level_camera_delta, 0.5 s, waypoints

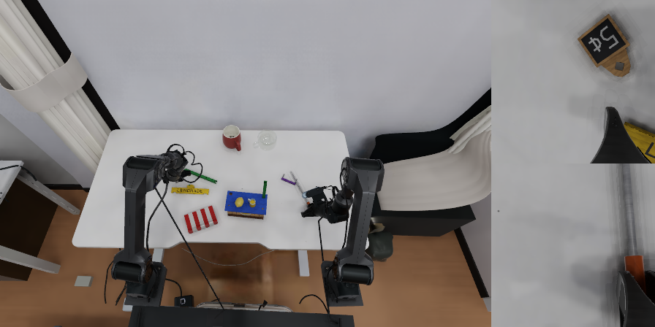R 272 1076 443, -19 86 47, 93 0 37, 11. L -335 1052 558, -32 94 12, 92 27 30, 31. Camera 1090, -1 85 52, 100 1 0

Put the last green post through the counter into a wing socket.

R500500500499501500489 L513490497521456496499
